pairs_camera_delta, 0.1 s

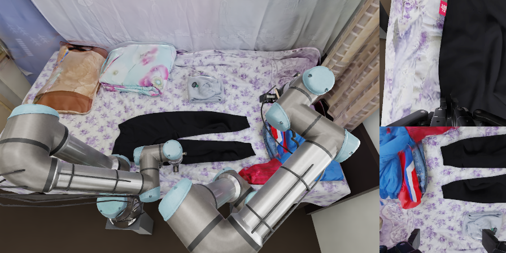R 350 -102 843, 2 7 100, -100 -3 2, 88. L -73 188 1088, -2 32 95, -7 -95 32, 9. Camera 1071, -1 -55 -83

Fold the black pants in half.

L: position x=+1 y=-21 z=-16 rotation rx=+0.1 ry=+0.2 rz=-0.1 grip=-9
